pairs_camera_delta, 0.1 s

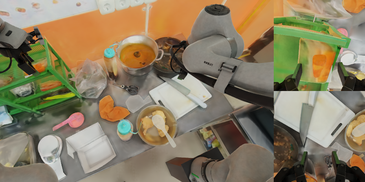R 229 -91 714, -1 43 90, -40 83 -39, 58. L -444 -100 606, -1 42 91, 57 75 -34, 79. Camera 878, 0 -41 -91

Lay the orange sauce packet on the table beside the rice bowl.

R: position x=+46 y=-13 z=-9 rotation rx=+0.8 ry=+0.1 rz=-1.3 grip=+1 | L: position x=+1 y=+4 z=+1 rotation rx=+0.6 ry=+1.2 rz=+0.8 grip=+1
